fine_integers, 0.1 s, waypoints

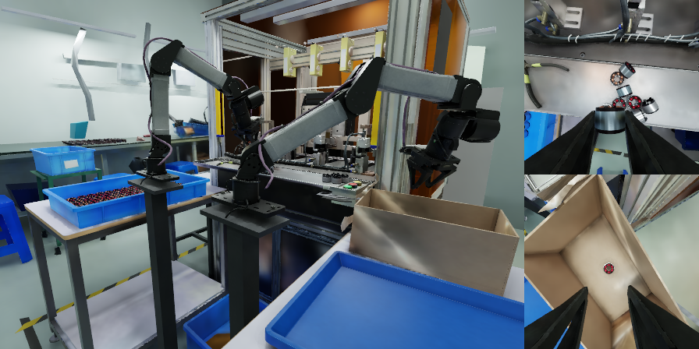R 381 -517 194, 15 31 -94, 89 -46 -1, 49. L 370 129 261, 48 10 -87, 16 -99 -2, 34. Camera -444 -705 376, 71 67 -21, 69 -73 0
38094,-51706,19426,-25000,-15150,-4328,4855,37038,12921,26121,-29677,-2354,-7778,3380

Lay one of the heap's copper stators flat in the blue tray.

38083,-51696,19346,-25055,-15222,-4379,4890,35611,14068,27040,-29820,-3483,-7539,0
